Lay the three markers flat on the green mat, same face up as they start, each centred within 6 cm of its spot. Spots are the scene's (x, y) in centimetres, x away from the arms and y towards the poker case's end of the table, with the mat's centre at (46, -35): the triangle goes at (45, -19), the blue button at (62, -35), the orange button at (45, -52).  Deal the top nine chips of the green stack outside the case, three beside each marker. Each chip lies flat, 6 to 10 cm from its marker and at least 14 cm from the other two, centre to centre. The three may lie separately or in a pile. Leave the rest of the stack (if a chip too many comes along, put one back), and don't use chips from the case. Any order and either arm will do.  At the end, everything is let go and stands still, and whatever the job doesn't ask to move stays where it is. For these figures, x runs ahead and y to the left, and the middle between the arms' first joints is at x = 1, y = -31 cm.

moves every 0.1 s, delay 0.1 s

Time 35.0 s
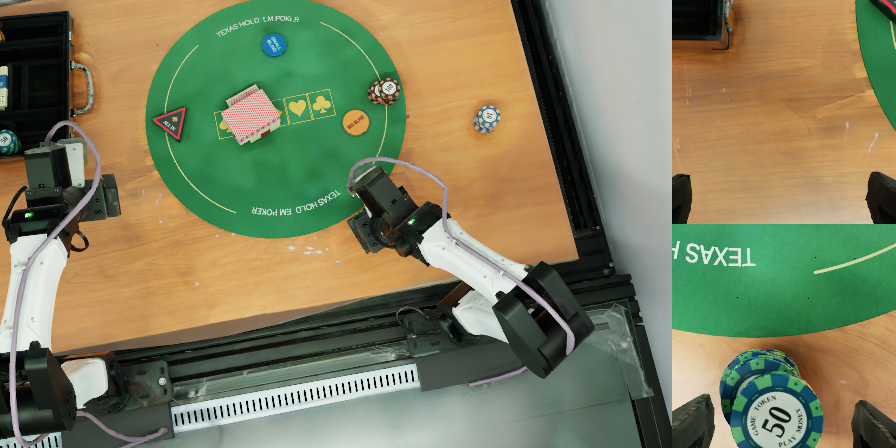C575 R514845345478590537583497556063 L393827351491586551599503511081

R495498498500498503500
R496498500
R497498500
R498498500
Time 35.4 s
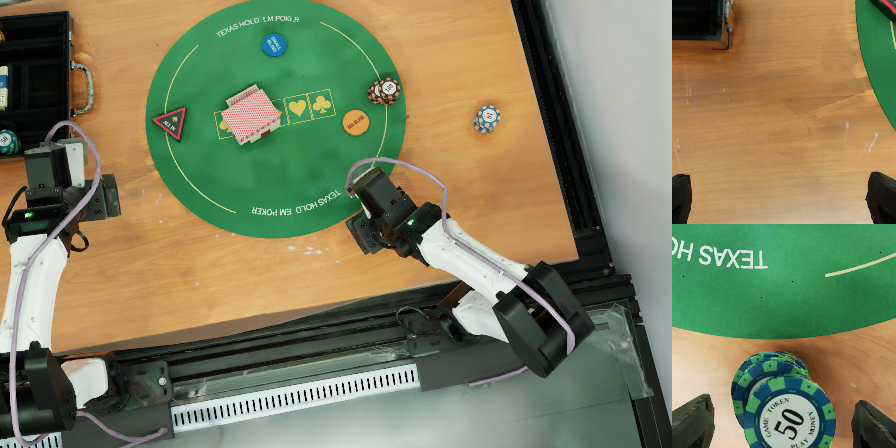C575 R513845344476590536582499557063 L393827351491586551599503511081

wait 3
R501498500
R502498501
R503498501
R503499501
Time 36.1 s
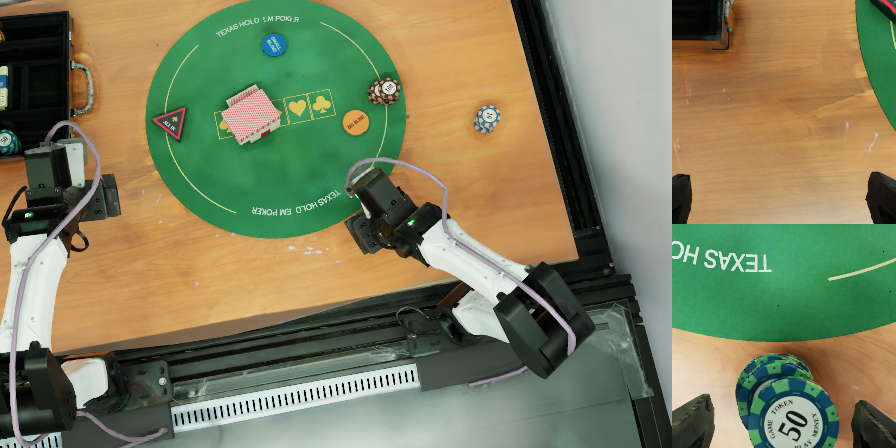C575 R513845344475590536582500557063 L393827351491586551599503511081

R503500501
R503500501
R503500501
R503500501
R503500501
R503500501
R503500501
R503500501
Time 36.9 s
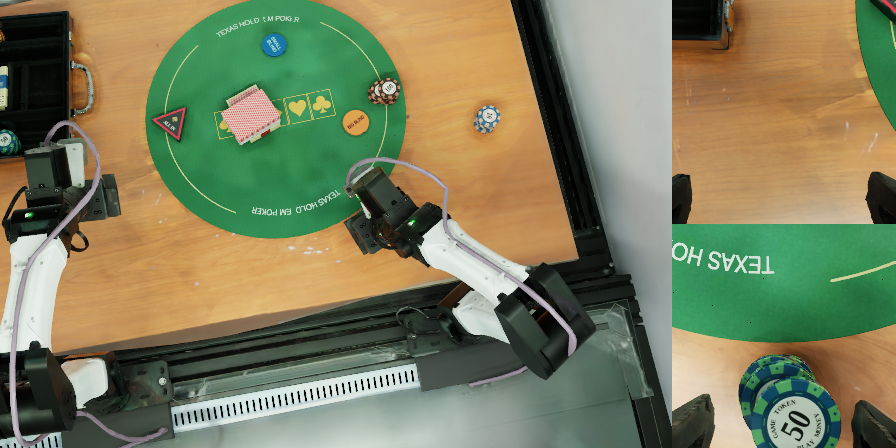C575 R513844344474590536582500558063 L393827351491586551599503511081

R503500501
R502500500
hold
hold
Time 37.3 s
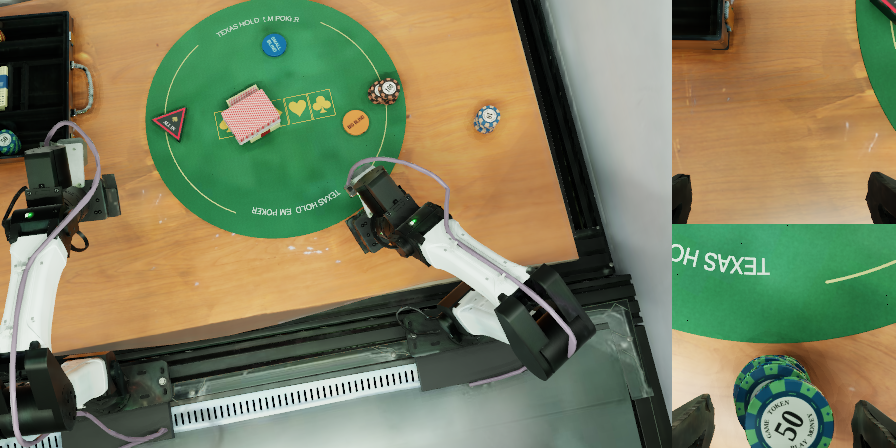C575 R513844344474589536582500558063 L393827351491586551599503511081

hold
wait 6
R501501499499500499465
R501501499499500499465
R501501499499500499477
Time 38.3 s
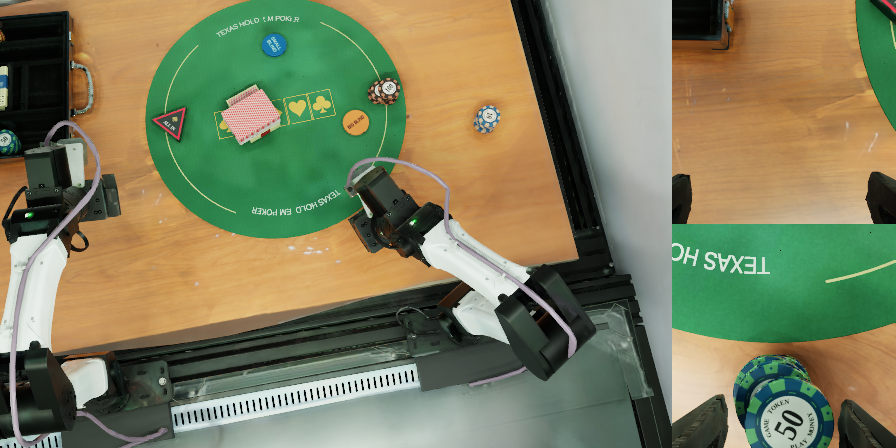C575 R513844344474590536581500558044 L393827351491586551599503511081

R501501500499500499489
R501501500499500499489
R501500500499500499489
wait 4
R501500500500500500514
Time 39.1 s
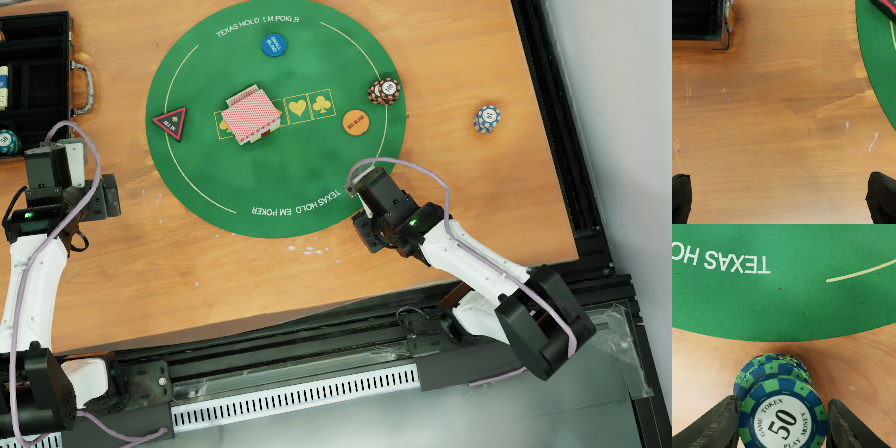C575 R513844344474590536581500558039 L393827351491586551599503511081

R501500500500500500505
hold
R499500501500500500495
R498499501
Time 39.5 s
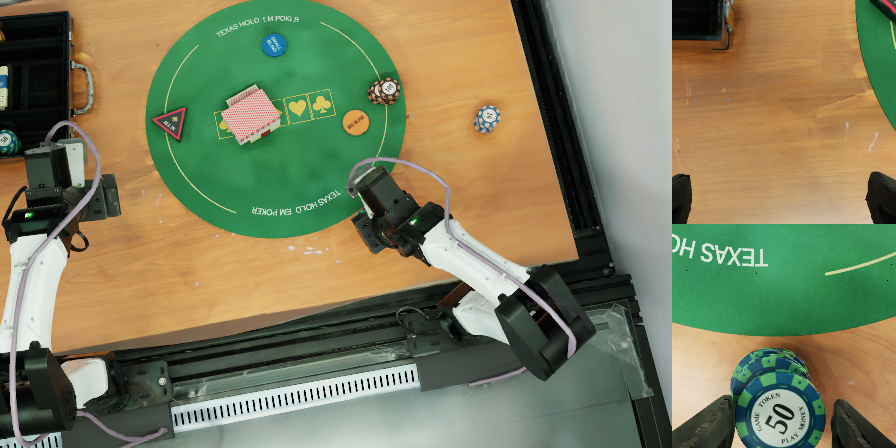C575 R514845344475590535581500558044 L393827351491586551599503511081

R498499502
R498499502
R498500502
R498500502
R498500502
R498500502
R498500502501500501484
R498500502501500501484
R498500502501500501488
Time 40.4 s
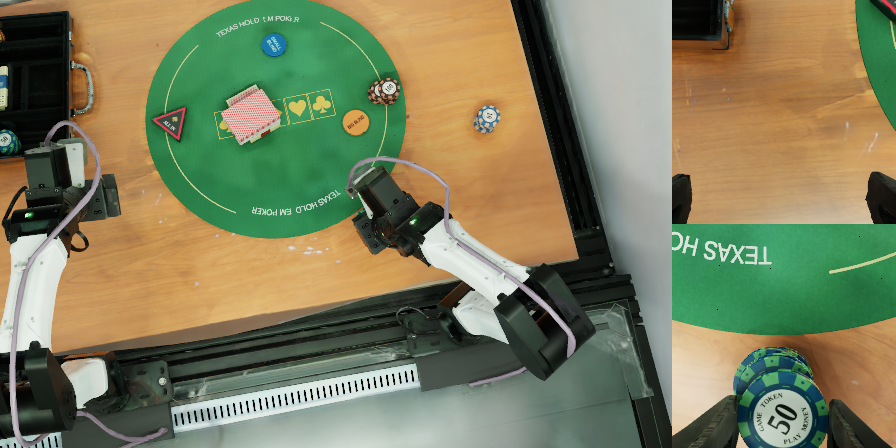C575 R514845343475590534581501558039 L393827351491586551599503511081

R498500502501500500489
R498500502501500500489
R499500502
R498500502
R498500502
R498499502
R498499502
R499499502
R498499502
R498499502
R498499502
R499499502
R498499502
R499499502
R499500502
R498499502
R498499502
R498487503
R498475504
R497471516502501500490
R495471530503502501490
R494482549503505501490
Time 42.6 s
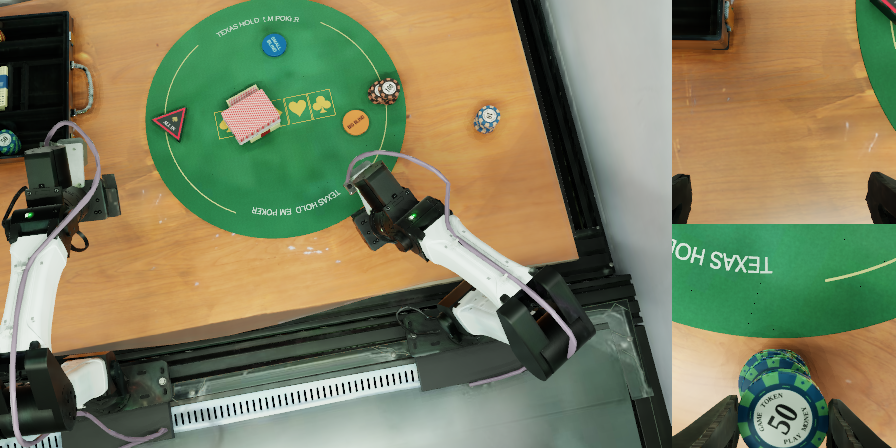C575 R513840345475591535581500558039 L393827351491586551599503511081

R492493562501505500490
R489504566502505501490
R485510567504504502490
R485514551507502504490
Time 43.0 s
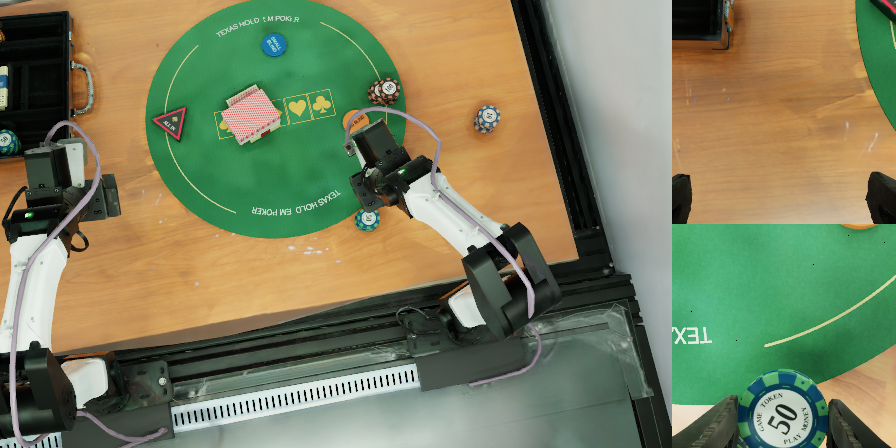C575 R513843361483593532586498551039 L393827351491586551599503511081

R485517539508501505490
R488515525508500505490
R490512518507500505490
R494509511506500504490
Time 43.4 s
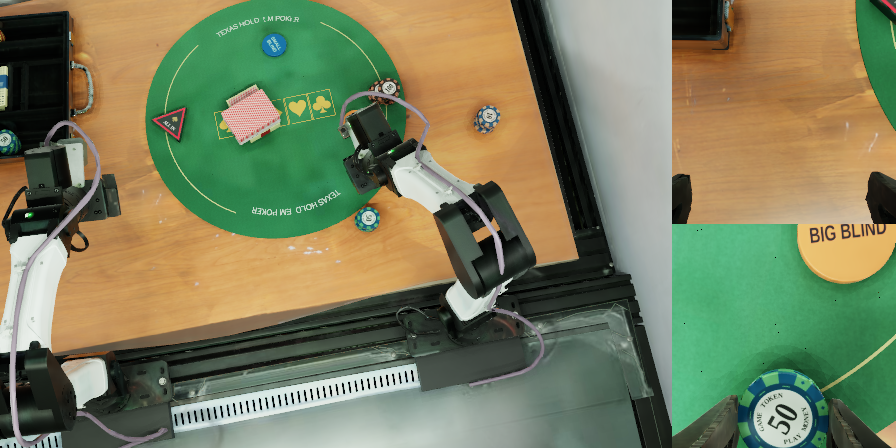C575 R511850370482592534587498550039 L393827351491586551599503511081

R496508507505500503490
R497504506504500503490
R497501506503500502490
R497499505503500502490
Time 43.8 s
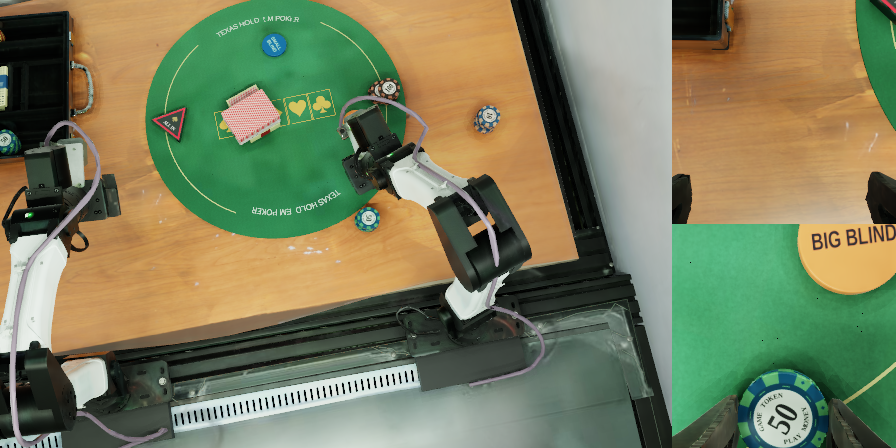C575 R510853372481591537587498550039 L393827351491586551599503511081

R498499503
R498499503
R498499503
R499499502
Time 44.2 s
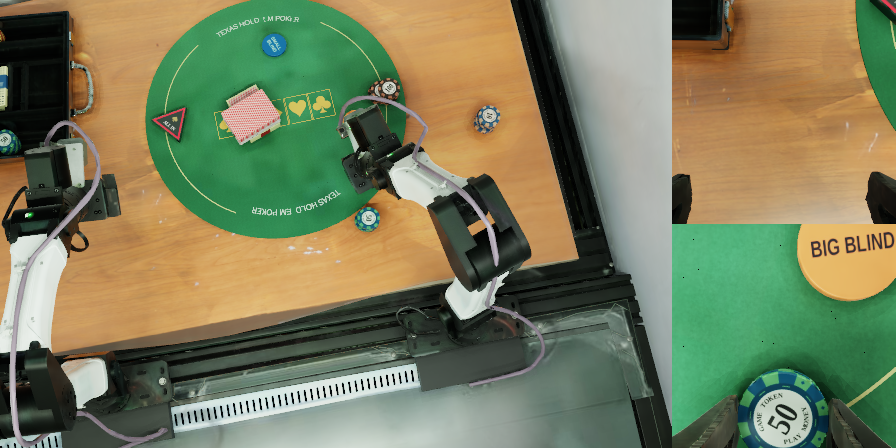C575 R510852372481591537587498550039 L393827351491586551599503511081

R499499502
R499499502
R499499502
R499499502
R499499502
R499499502
hold
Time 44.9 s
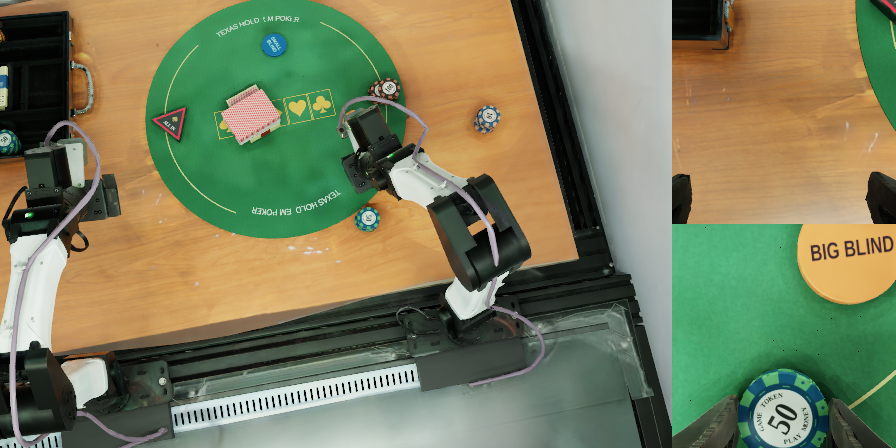C575 R510853372480590538587498550039 L393827351491586551599503511081

hold
hold
hold
R500498500500500500514
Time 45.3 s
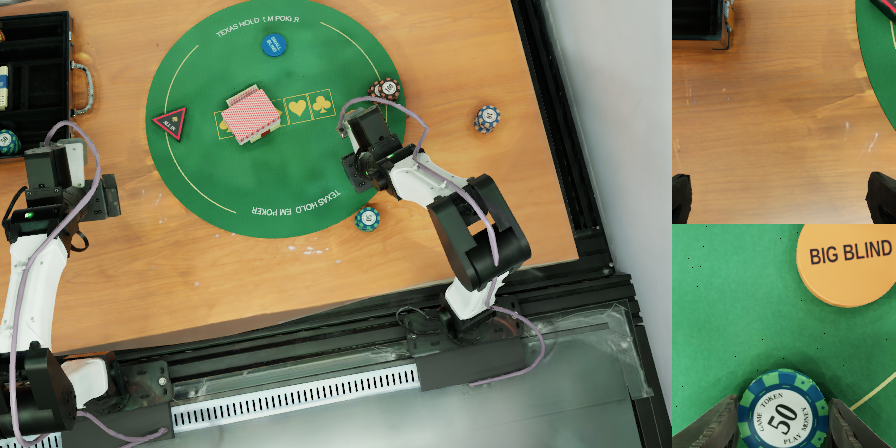C575 R510852373480590539587498550039 L393827351491586551599503511081

R500497500500500500506
R500496500500500500520
R500495500500500500512
R500492500500500500510
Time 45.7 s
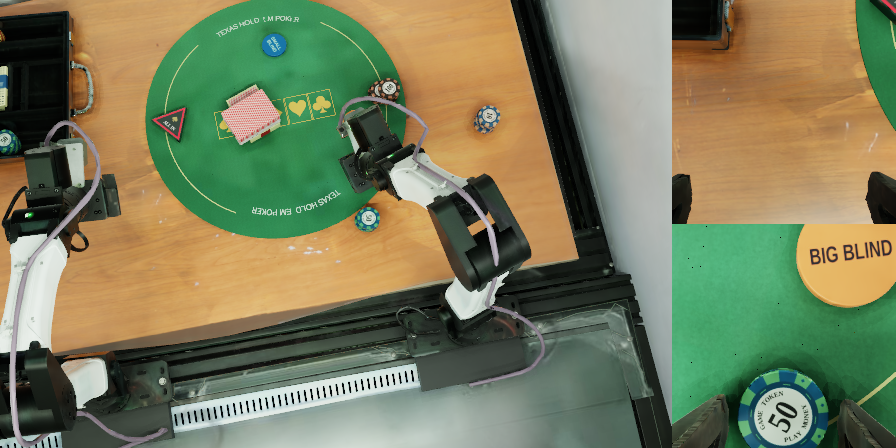C575 R510852373480590539587498550054 L393827351491586551599503511081

R500489500
R500475499
R500461499500498500500
R500449489500494501500
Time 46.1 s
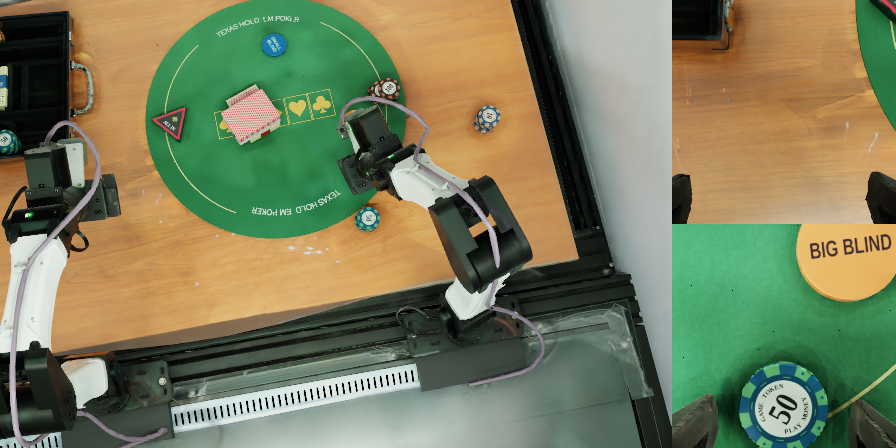C575 R510851372480590538587498550059 L393827351491586551599503511081

R500445479501489501500
R505458455499484500500
R508473437497481498500
R509491428495480497500
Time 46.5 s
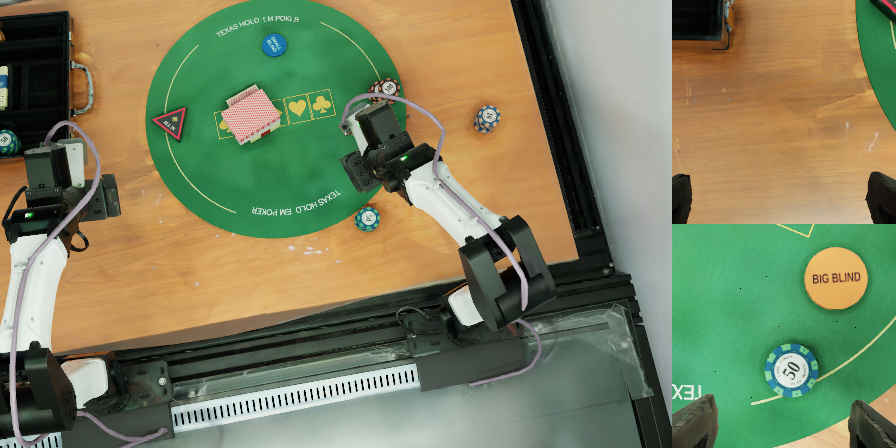C575 R511835368474587541583498556059 L393827351491586551599503511081

R509506424493480496500
R507515442493485496500
R506519459494489496500
R503520476496494497500
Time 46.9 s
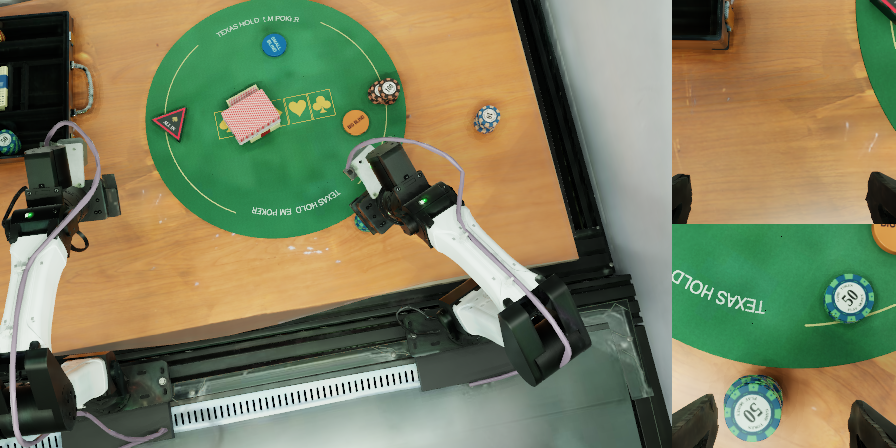C575 R513834349468588536572498569059 L393827351491586551599503511081

R501519485497496497500
R499511492498497499500
R496503498
R496500500
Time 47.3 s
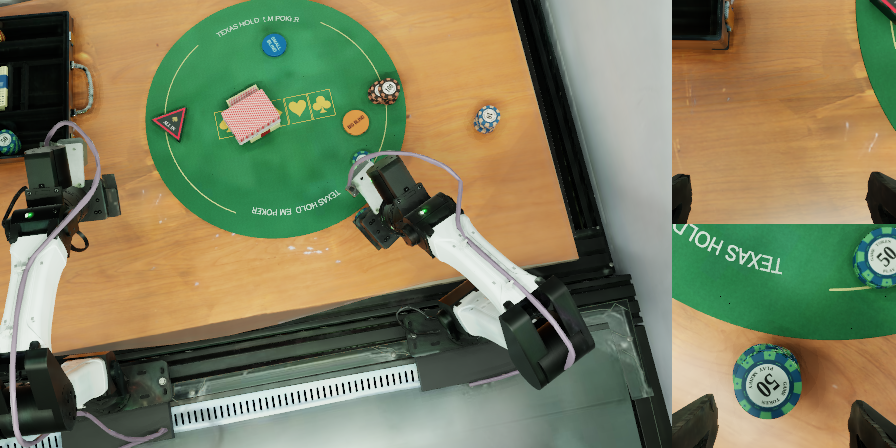C575 R515839345470590531570498572059 L393827351491586551599503511081

R497501498
R497501498
R497501498
R498501497
R498501497
R498501497
R498501497
R498501497
R498501497
R498501497
R498501498
R498501498
R498501498
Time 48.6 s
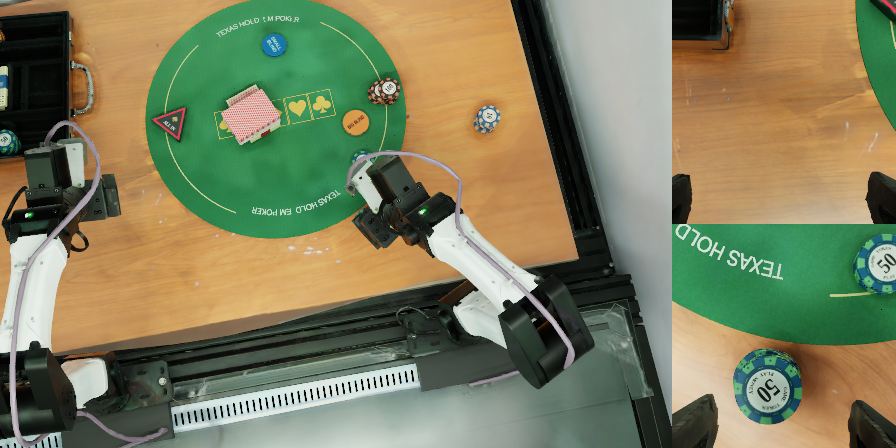C575 R514840345469590531569499572059 L393827351491586551599503511081

R498500498
R499500498
R499500499
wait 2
R496505499
R493510498
R492513498
R494513499
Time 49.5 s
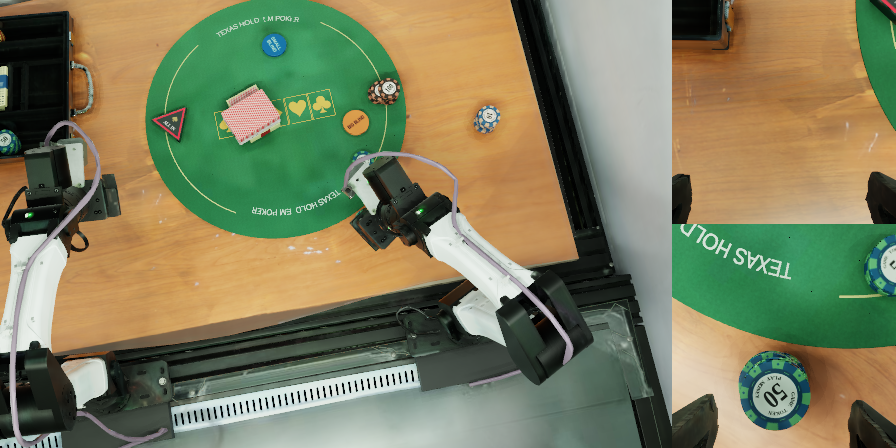C575 R513841344469590530567499574059 L393827351491586551599503511081

R496509503501503501500
R496508504502503501500
R497508504502503501500
R498508503501503500500
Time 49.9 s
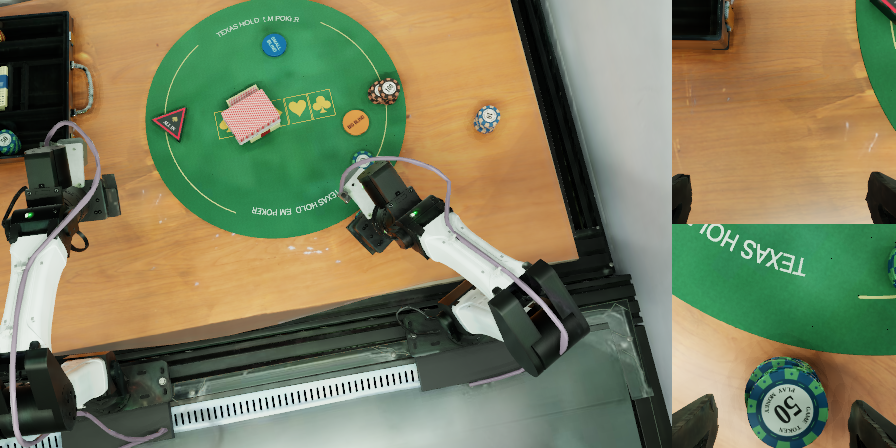C575 R511845344468590529566499575059 L393827351491586551599503511081

R499507503501503500500
R499504503501503500500
R500502502501503501500
R501501502501503500500
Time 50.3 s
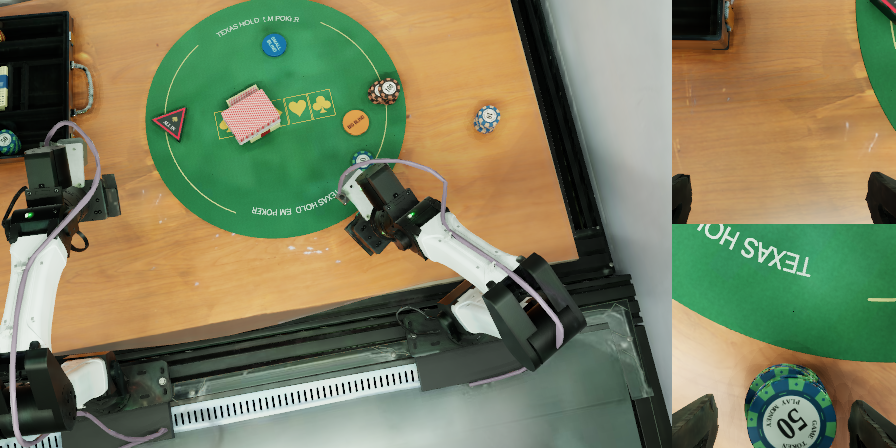C575 R511847344468590529566499575059 L393827351491586551599503511081

R501501501501504500500
R502500501501504500500
R502500501500504500500
R502500502500503500500
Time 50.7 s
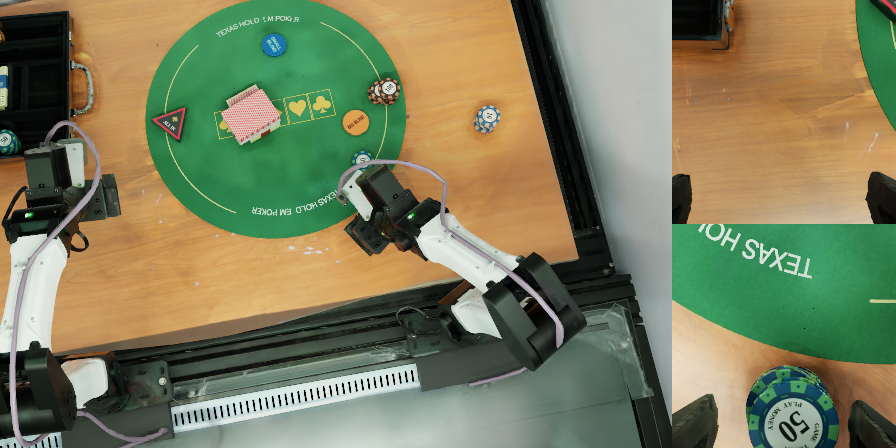C575 R511847344468590529566500575059 L393827351491586551599503511081

R502499502501503500500
R502499502501503500500
R502499502501503500500
R502499502501503500500
R502499502501503500500
R502500502501503500500
R502499502501503500500
R502499502501503500500
R501499503501503500500
R501499503501503500500
R501499502501503500500
R502499502
R502499502
R502499502
R502499502
R502499502
R502499502
R501499502
